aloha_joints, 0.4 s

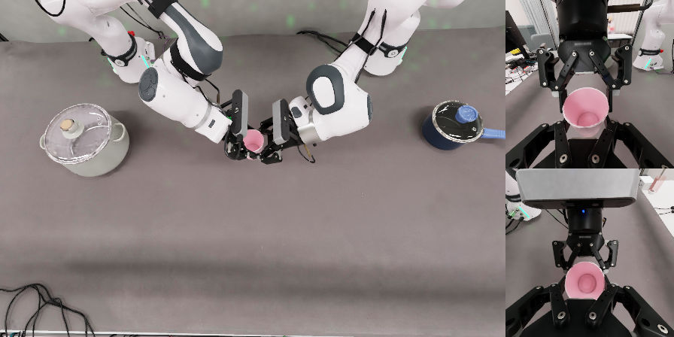R joints 23 19 22 -115 40 152 -78, 454 -1 218, -1 57 -82, 100 0 -1, 76. L joints -23 23 -20 -117 -88 148 128, 454 0 189, 0 -82 -57, -100 0 0, 69. Camera 802 32 935, -35 -4 -94, 0 100 -4
[-0.396, 0.405, -0.341, -2.048, -1.544, 2.582, 2.227, 0.78, 0.402, 0.335, 0.390, -2.015, 0.693, 2.658, -1.370, 0.86]

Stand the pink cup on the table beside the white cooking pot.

[-0.395, 0.409, -0.341, -2.045, -1.549, 2.575, 2.242, 1.00, 0.401, 0.335, 0.388, -2.015, 0.698, 2.657, -1.374, 0.41]
